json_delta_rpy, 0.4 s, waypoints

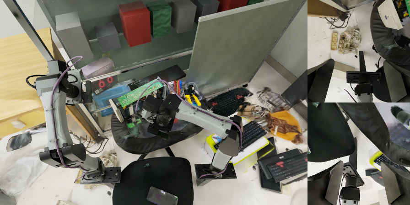R 155 -44 182, 7 16 -98, 93 -37 1, 67. L 271 354 298, 48 0 -88, 2 -100 2, 87. Camera -184 8 929, 57 0 -82, -3 -100 -2

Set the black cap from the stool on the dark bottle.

{"right": {"position": {"x": -57.0, "y": 58.4, "z": -55.6}, "rotation": {"roll": -6.4, "pitch": 1.9, "yaw": 22.1}, "grip": 0.69}}
